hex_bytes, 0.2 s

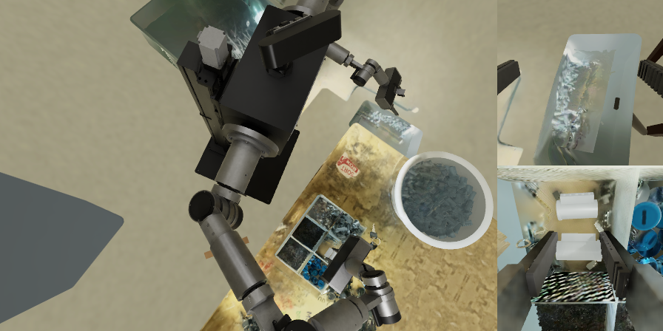R 282 928 -139, 0 100 1, -62 1 -79, 32. L 712 1157 506, 71 65 -27, -38 2 -93, 92. Base. Head -40 52. Camera 972, 0 98 18, 100 0 0

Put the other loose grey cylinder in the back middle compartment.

8058008AC800800800FFF800800800800800800000800800800800800
